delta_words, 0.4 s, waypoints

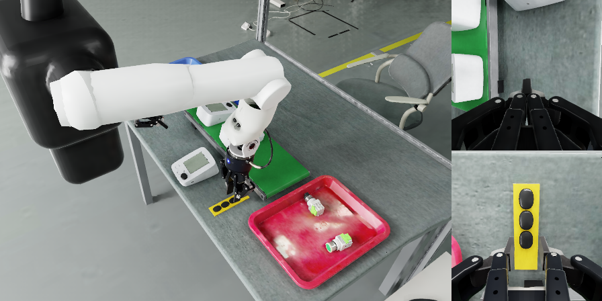R 19 840 697, -11 99 -8, -56 0 83, 34. L -207 795 957, 64 77 0, -69 57 -45, 0. Camera 870, 0 69 72, 100 0 0

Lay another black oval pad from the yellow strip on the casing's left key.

R left 1 down 11 near 2 tipaway 0 open 1 L right 0 tipaway 0
